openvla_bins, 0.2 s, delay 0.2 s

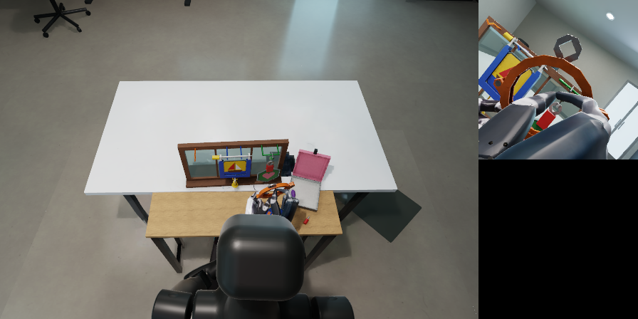R 137 107 1052, -47 -85 24, 75 -53 -40, 0, tips 1 97 165, 2 122 176, -12 97 120, -32 101 120, -51 103 118. L 118 143 1112, 83 -52 -21, -38 -80 47, 12, tips -13 113 154, -13 153 160, 5 116 106, 20 117 104, 41 119 104. Camera 1200, 1 -56 -83

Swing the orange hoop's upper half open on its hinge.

119 126 118 133 151 118 0 128 128 128 128 128 128 128 128 128 128 128 128 128 128 128 128 128 128 128 128 128 0 128 128 128 128 128 128 128 128 128 128 128 128 128 128 128
